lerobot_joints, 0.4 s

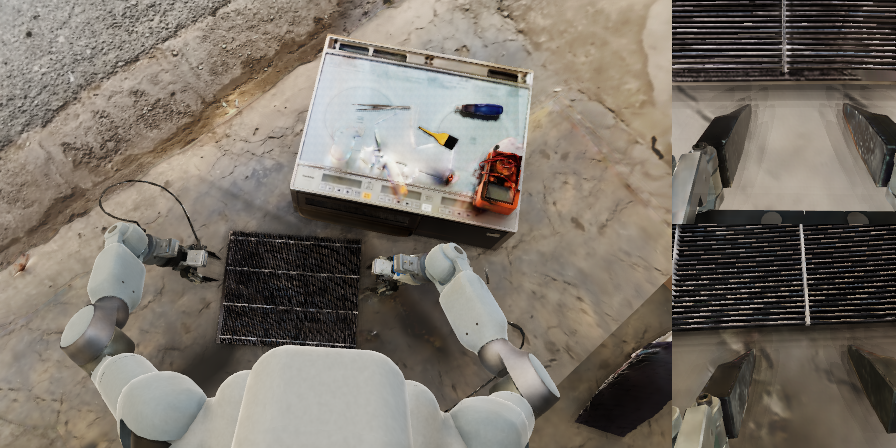R joints -46 63 -11 62 -15 2 -55, 377 -85 20, 1 58 -82, 100 0 0, 61. L joints 37 -51 14 -32 3 -35 62, 377 346 18, 0 -58 -82, -100 0 0, 60. Camera 72 -7 1523, 29 1 -96, 6 -100 0
{"right_j1.pos": -46.3, "right_j2.pos": 63.3, "right_j3.pos": -11.1, "right_j4.pos": 61.7, "right_j5.pos": -15.4, "right_j6.pos": 2.1, "right_j7.pos": -55.2, "right_grip.pos": 60, "left_j1.pos": 36.8, "left_j2.pos": -50.6, "left_j3.pos": 14.1, "left_j4.pos": -32.2, "left_j5.pos": 3.2, "left_j6.pos": -34.9, "left_j7.pos": 62.4, "left_grip.pos": 59}

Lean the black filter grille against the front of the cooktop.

{"right_j1.pos": -45.9, "right_j2.pos": 64.1, "right_j3.pos": -11.4, "right_j4.pos": 59.4, "right_j5.pos": -15.8, "right_j6.pos": 3.3, "right_j7.pos": -54.6, "right_grip.pos": 59, "left_j1.pos": 35.9, "left_j2.pos": -52.0, "left_j3.pos": 14.5, "left_j4.pos": -29.0, "left_j5.pos": 4.0, "left_j6.pos": -36.3, "left_j7.pos": 61.7, "left_grip.pos": 59}
